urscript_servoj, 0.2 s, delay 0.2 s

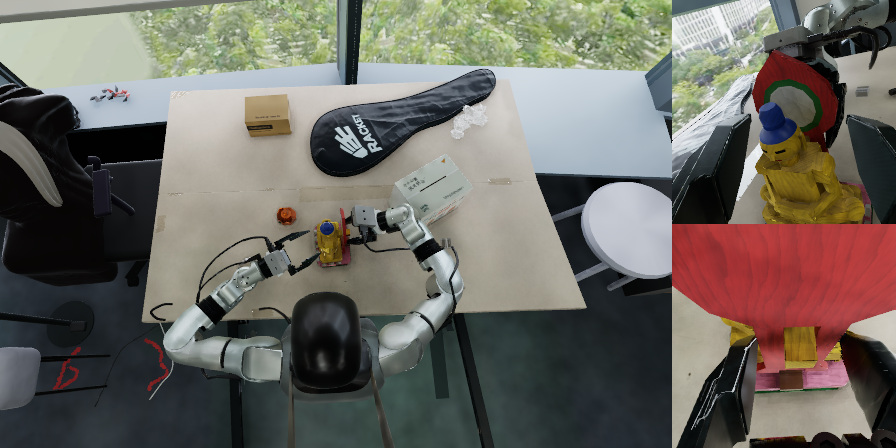R joints -62 -55 46 15 41 12 68, 306 -56 106, -4 84 -55, 100 4 -1, 48. L joints -27 80 -35 -31 -52 -17 -12, 255 34 193, 43 -90 3, -85 -41 -32, 54. Camera 3 -15 1039, 33 -2 -94, -6 -100 0
servoj([-1.0808, -0.9540, 0.8066, 0.2667, 0.7176, 0.2089, 1.1870]) # right
rq_move(106) # right
servoj([-0.4636, 1.3906, -0.6182, -0.5418, -0.9030, -0.2975, -0.2135]) # left
rq_move(86) # left

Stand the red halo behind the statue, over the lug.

servoj([-1.0809, -0.9540, 0.8068, 0.2627, 0.7171, 0.2112, 1.1835]) # right
rq_move(240) # right
servoj([-0.3556, 1.0905, -0.7284, -0.6056, -0.3052, -0.2815, 0.1962]) # left
rq_move(88) # left
